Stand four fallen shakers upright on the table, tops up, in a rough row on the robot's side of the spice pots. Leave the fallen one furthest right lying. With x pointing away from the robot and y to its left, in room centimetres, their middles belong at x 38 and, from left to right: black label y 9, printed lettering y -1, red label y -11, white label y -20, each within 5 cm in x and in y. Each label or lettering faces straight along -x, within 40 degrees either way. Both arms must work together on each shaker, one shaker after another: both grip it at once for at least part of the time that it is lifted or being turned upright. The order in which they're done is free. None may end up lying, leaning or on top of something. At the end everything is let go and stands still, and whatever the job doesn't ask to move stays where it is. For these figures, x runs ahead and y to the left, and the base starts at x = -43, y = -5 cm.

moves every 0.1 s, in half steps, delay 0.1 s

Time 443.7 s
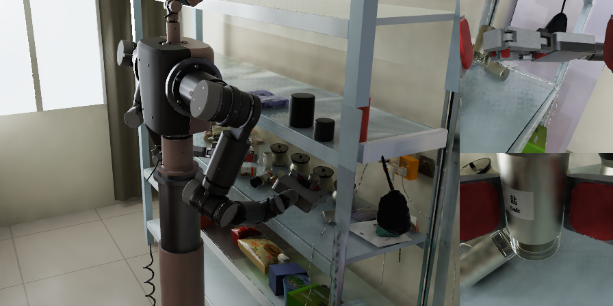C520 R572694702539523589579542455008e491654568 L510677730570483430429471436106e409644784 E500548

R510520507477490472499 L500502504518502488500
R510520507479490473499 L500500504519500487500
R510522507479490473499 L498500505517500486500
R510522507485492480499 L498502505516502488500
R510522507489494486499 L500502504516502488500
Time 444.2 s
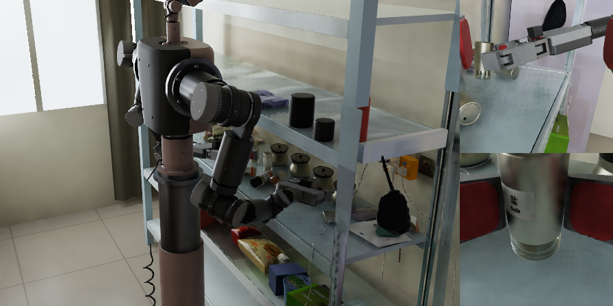C520 R575700704538531587589512457008e497654569 L509677731567487427426491434106e410643787 E500548

R506524507494496493499 L499502506517502486500
R504524506 L499502508517502486500
R505524504 L499502508514502489500
R503510503 L498502504507502494500
hold
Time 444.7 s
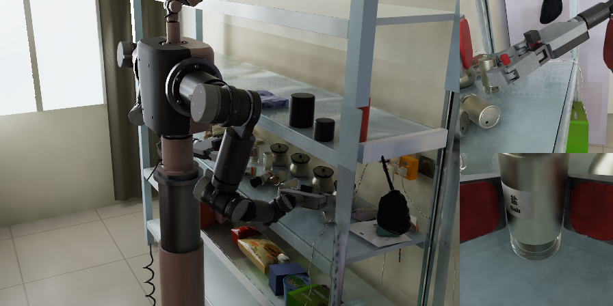C520 R576706705537533587591505459008e498653574 L509678733564490424425510435106e412641789 E500548

R500500500500500500540
R500500500500500500540 L501500498
R500500500500500500540 L500500500
R500502500500500500530
R499500497500500500518
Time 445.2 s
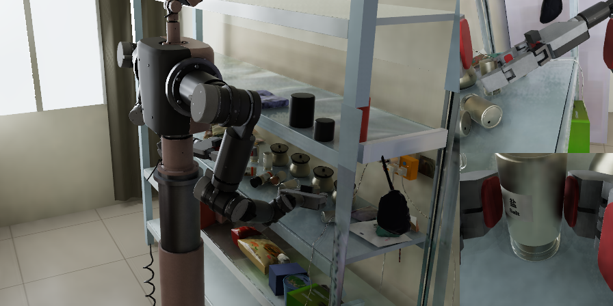C520 R576706705537533587591505459063e498653574 L509678733564490424425510435106e413641789 E500548

R498500495 L503500499
R496492489
R493482486
R491480485
R491480485
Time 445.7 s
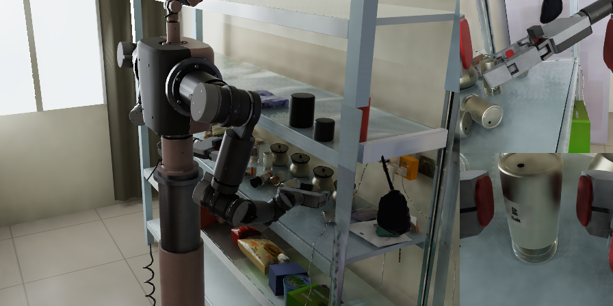C520 R575703703538532587591506459071e498654570 L509678733564490424425511435106e413641789 E500548

R492480483
R493486486
R494486489
R493480486
R492480483
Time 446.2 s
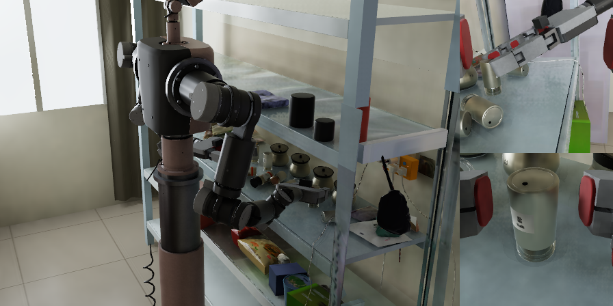C520 R574697699538533587591505459073e501653561 L509678733564490424425511435106e413641789 E500548

R491480485
R493480486
R492484488
R493484486500500500537
R493482486500500500538
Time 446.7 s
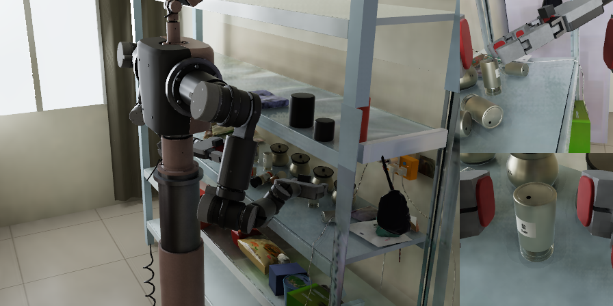C520 R572692695538533587591505459083e504652553 L509678733564490424425511435106e413641789 E500548

R493482486500500500510
R494480484
R492480483
R492484488
R492488503
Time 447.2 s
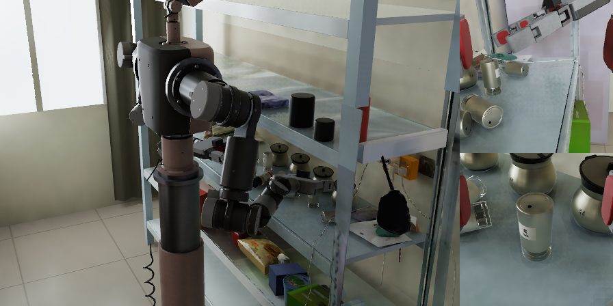C520 R570686691538532587591505458106e507650547 L509678733564490424425511435106e413641789 E500548

R490488517498498499500e511502509
R490484522
R490484522
R493488516
R490492517499496502500
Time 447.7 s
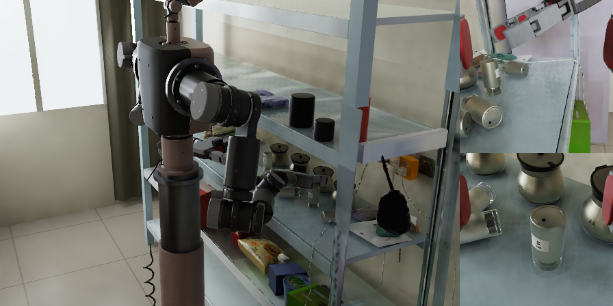C520 R568683695537533587591505459106e510649549 L509678733564490424425511435106e413641789 E500548

R488494521
R487496520498496499500
R484498521
R486500522498496499500
R485500519
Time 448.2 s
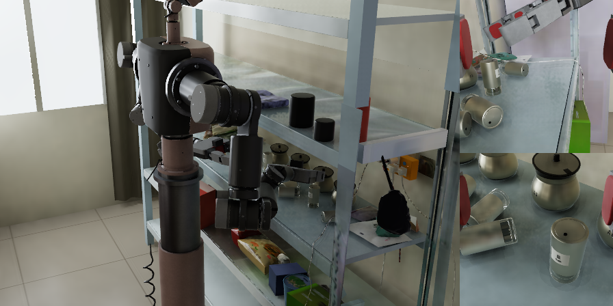C520 R564681701534534588592505462106e515649552 L510678733564490424425511435106e413641789 E500548

R486504518498496499500e492508518
R482508521497496501500
R482508521499496502500
R482508521498496499500
R484508517497496501500
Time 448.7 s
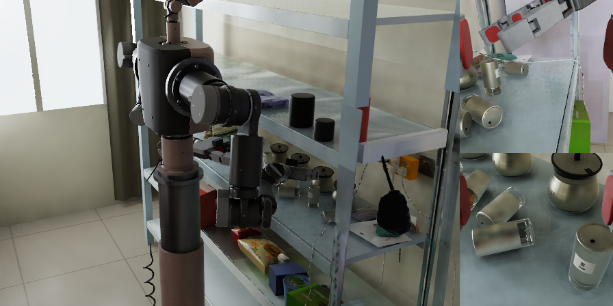C520 R559683706531536588594505465106e515650556 L510678733564490424425511435106e413641789 E500548

R487504514
R490506513498496499500e485508515
R488508512497494501500e489506515
R488508512498496504500
R491506511498496499500
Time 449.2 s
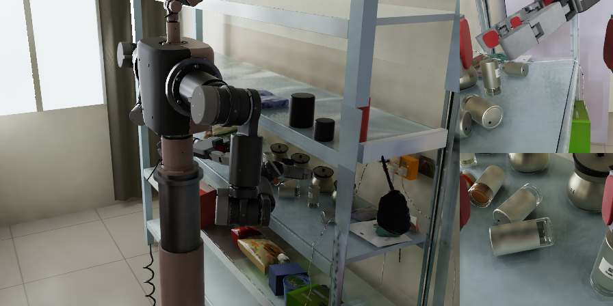C520 R555685710526538589595505470106e515651560 L510678733564490424425511435106e413641789 E500548

R489506510498496499500
R491506509498496499500
R492504508498496499500
R495504506
R495504506497498501500e489506510
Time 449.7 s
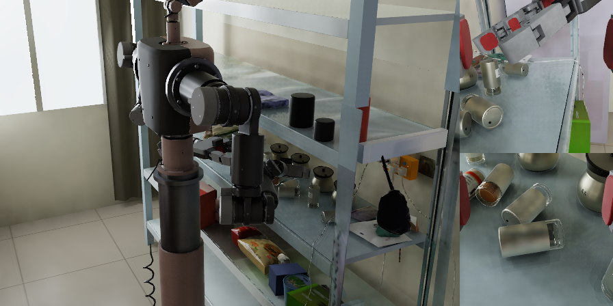C520 R553686712523539589596504473106e517650562 L510678733564490424425511435106e413641789 E500548

R495504506497496501500e489506510
R495500506
R497502503
R497504503498498499500
R497504503498496499500
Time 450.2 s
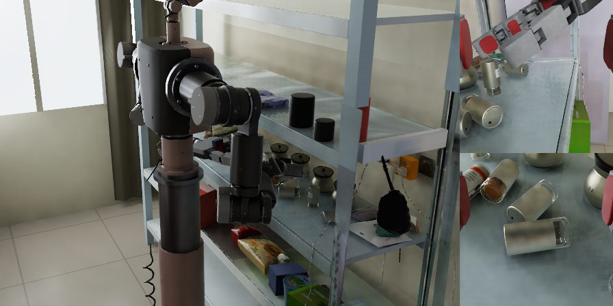C520 R552687714521541589597505475106e516651563 L510678733564490424425511435106e413641789 E500548

R498500505
R498504504498496499500
R497502503
R499502502498496499500
R497504503
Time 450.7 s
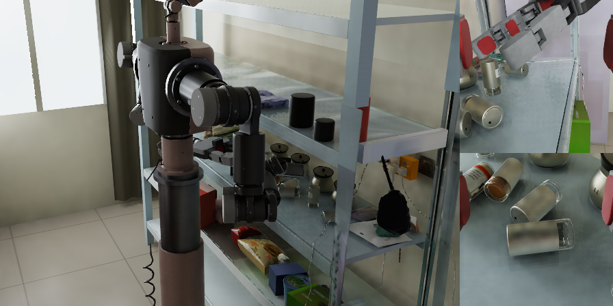C520 R551687715519542589597504478106e519650564 L510678733564490424425511435106e413641789 E500548

R499502502498498499500
R498502504497496501500
R498502504
R498502504498498499500e505498504
R497502503498496499500
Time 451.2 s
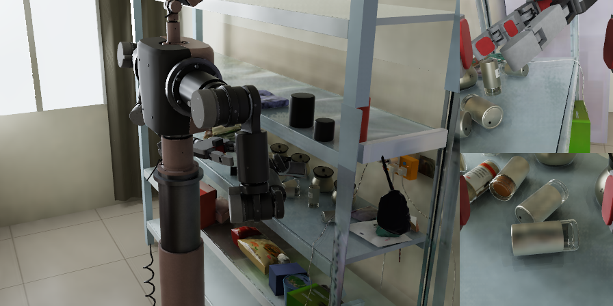C520 R550688715516543589598504481106e523648564 L510678733564490424425511435106e413641789 E500548

R498502504
hold
hold
hold
hold
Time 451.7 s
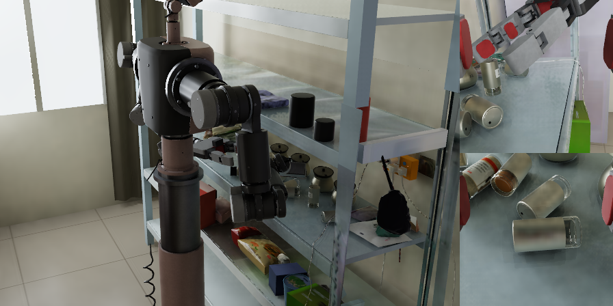C520 R550688716515544589598504482106e524648565 L510678733564490424425511435106e413641789 E500548

hold
R502508505 L502502496504500495500
R506518511 L506502492509500491500
R508522512497500501500 L509502491515500485500
R508522512 L509502491523502477500
R508520512 L509502491526502476500
R506522511 L509502491526502476500
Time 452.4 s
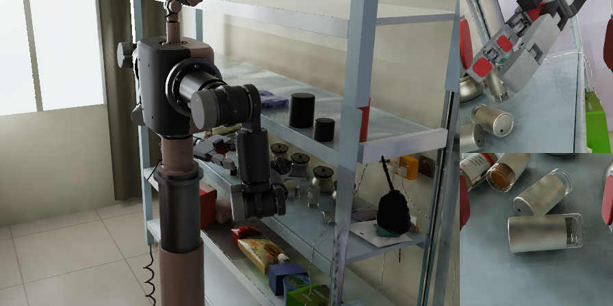C520 R551693719514545588598504482106e524648568 L511678730562492422427531439106e414641790 E500548

R506522511 L509500491525502474500
R506522511498502499500 L509502491525502474500
R504522511 L509502491525504474500
R502520510 L509502491525504474500
R504526506 L509502491524502476500
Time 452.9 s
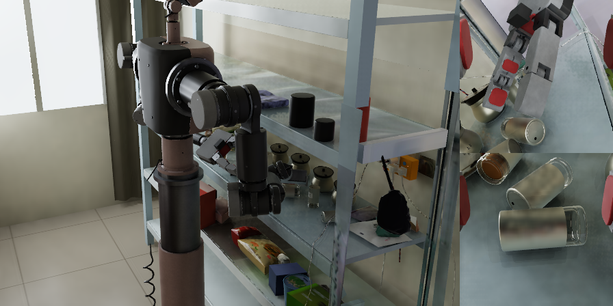C520 R552699722515546588598503482106e522649572 L513679728558497419437562453106e415640790 E500548

R503524508 L507502490524504476500
R503524508e502498514 L509502491525504474500
R503526508e501498513 L509502491523504473500
R502526505 L509500491523506473500
R500522504 L509502491523506473500
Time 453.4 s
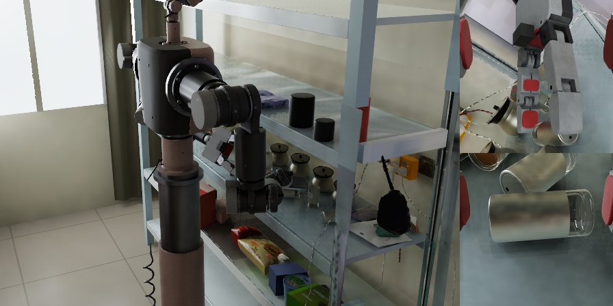C520 R553706724515546588598503482106e521649576 L515680725555502416454585472106e416640791 E500548

R500520504 L509502491523506473500
R500518504 L509502491523506473500
R500510504497500501460 L509502491524506471500
R503504503497500501460 L509502489521506472500
R502500505500500500460 L509500491521508472500
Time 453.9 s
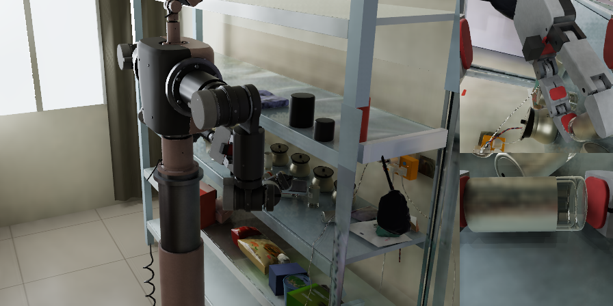C520 R553710725515547587598503482071e519649578 L517681722551507414479598495106e419639791 E500548

R501500507500500500460 L508500492521508472500
R500488504500500500460 L505502494520506476500
R500474500500500500460 L505502494516506479500
R498474499502500501460 L504500495513506482500
R495478496 L503500497509502491500
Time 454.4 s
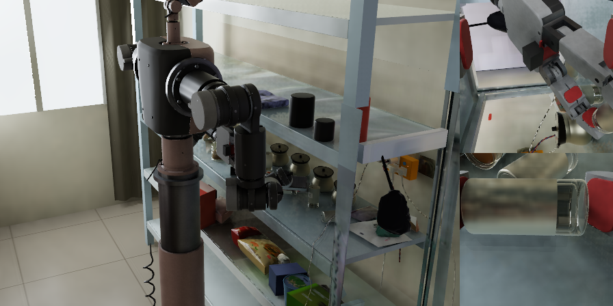C520 R553706726515546587598503482066e521649578 L519681720547511413503599514106e422639792 E500548

R494476495 L502500496504502495500
R492474494 L501500498502502495500
R492474494501498498490 L503500499502500495500
R494480495 L502500496502500495500
R490484493504496500490
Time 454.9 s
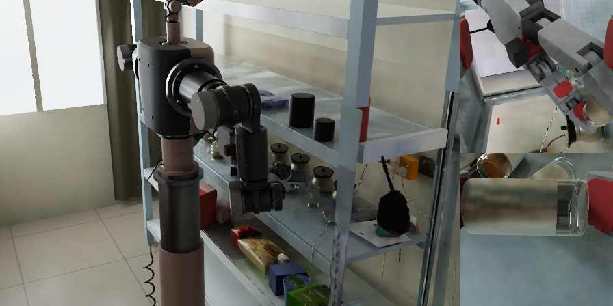C520 R551700724515546588598502482066e523648575 L519681720547512412509598518106e423638792 E500548

R484482491508494497490 L503500499
R486484487506494496490 L503500497
R485484489505492498490
R489486491505494498490
R487488490508494497490 L501502498
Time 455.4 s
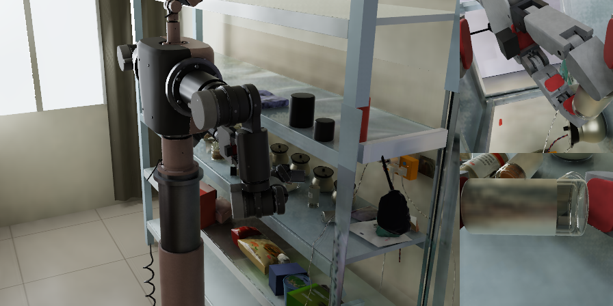C520 R548695722510541591599502488066e524648569 L520681719547512412510598518106e423639791 E500548

R481488489509490495490
R484488486508490497490 L502500496
R484486486510492498490 L502500496
R487490490508494497490 L501502498
R485492489508492497490 L503502499
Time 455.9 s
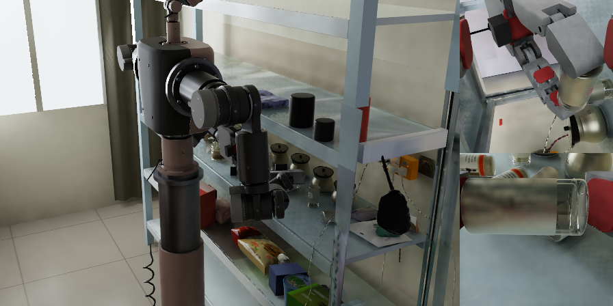C520 R543690719504532595600499496066e524648564 L520681719547512413510598519106e423639791 E500548

R483488488510490498490 L503500497
R482488486510492498490
R484488486508492497490 L501502498
R487492490507492499490 L501502498
R488492492508494497490e486506498 L502500496
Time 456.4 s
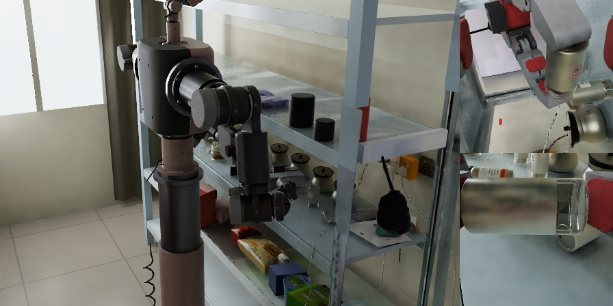C520 R538687716496523597600497505066e523648560 L521681719547511413510598518106e423639791 E500548

R488490492505494498490e480508500
R489492491505494498490
R491494491505496498490 L501502498
R490492493504496500490
R492494494505496498490
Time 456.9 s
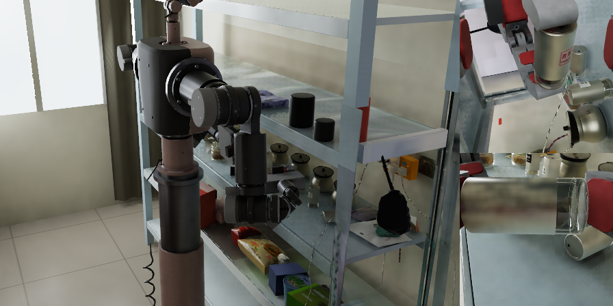C520 R535684714491518598599494510066e521649559 L521681718547512413510598518106e423639791 E500548

R494496495505496498490
R494496495 L501500498
R496496498502498501490
R495496498 L501502498
R495498496503498499490
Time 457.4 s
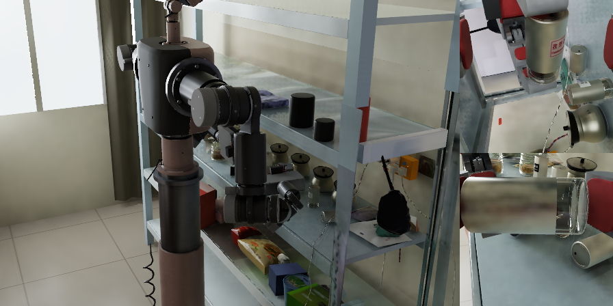C520 R533683713489515598599493512066e520649559 L521681718547512413510598518106e423639791 E500548

R495496498 L501500498
R497498497
R497496497
R496498498502498501490e489504504 L501500498
R495498498e489504506
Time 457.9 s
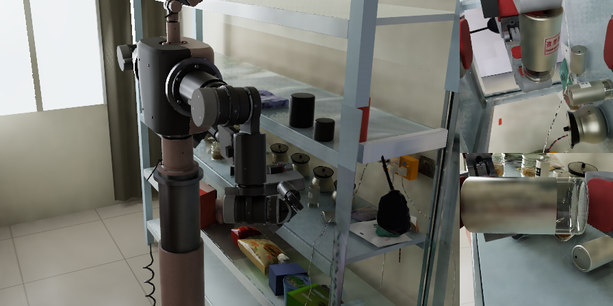C520 R532681712488513598599492513066e520649559 L521681718547512413510598518106e423639790 E500548

hold
R496498498
R496496498503498499490
R496496498 L501500498
R497500497
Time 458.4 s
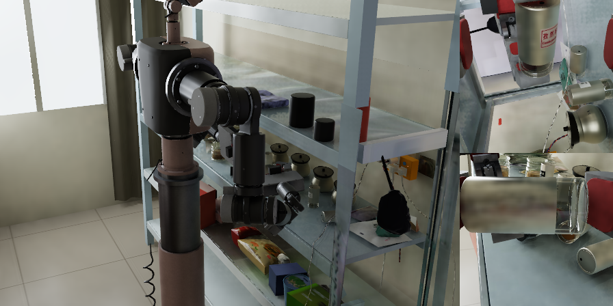C520 R531681712486512598599492515066e518649559 L521681718548512413510598519106e423639790 E500548

R497498497
hold
L502502496
L502502495
hold
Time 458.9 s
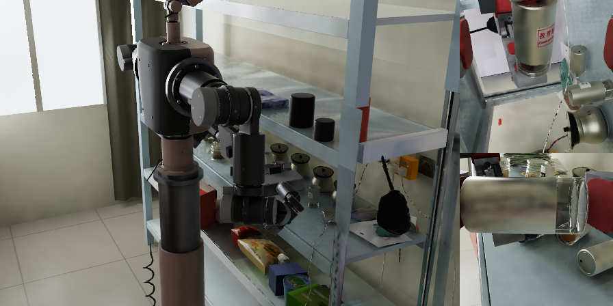C520 R530680711486511598599492515066e518649559 L522681717548512413510598519106e424639790 E500548

hold
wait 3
L508500492502502501462
L517498486500504500462
L519496482
L519498482
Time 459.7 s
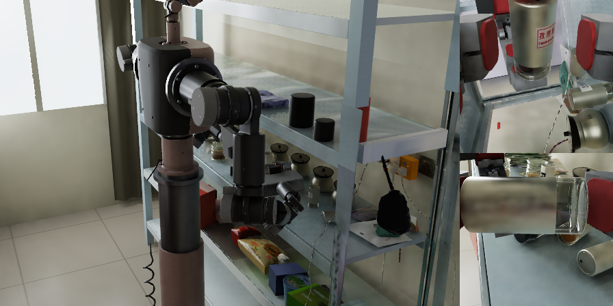C520 R530680711486511598599492515066e518649559 L524681715546512412510598519068e426639790 E500548

L509500489
L509500489500502500500
L511500485
L510498487
L508500488
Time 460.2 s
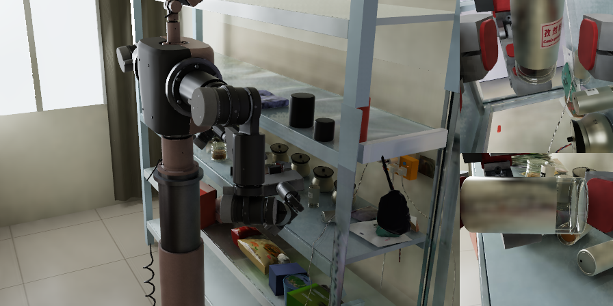C520 R530680711486511598599492515066e518649559 L527681712545512412510598518068e430640788 E500548

L508502486
L510502487
L506500492
L502500496500500500460
L501500498500500500460
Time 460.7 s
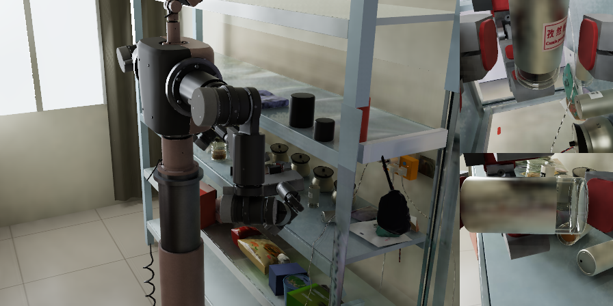C520 R530680711486511598599492515066e518649559 L529681709545512412510598518054e431640787 E500548

L502502495500500500473
L504502491500500500485
L505500494500500500488
L505502494500500500490
L503502493500500500491
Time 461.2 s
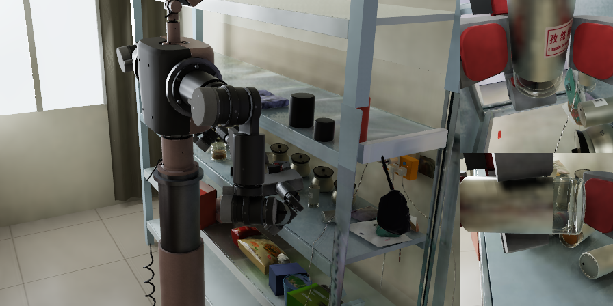C520 R529680712486511598598492515066e518649559 L529681706544511411510598518015e432640786 E500548

L503502493500500500493
L502502495500500500495
L502500495
L502500495
L502502495
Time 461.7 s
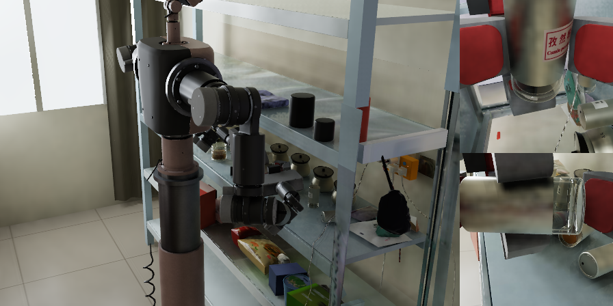C520 R530680711486511598598492515066e518649559 L530682704545511411510598518009e433641785 E500548

L502502496
L502500496
L502500496
L502500496
L502502496
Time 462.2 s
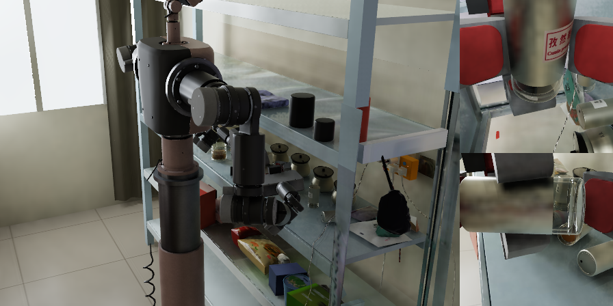C520 R530680711486511598599492515066e518649559 L531682704545512411510598518008e433641785 E500548

R500498500 L501500498
hold
R499498502e493504506 L500498500
R499496502e494504504 L500496500
R500496500 L500496500
R501496498 L500496500
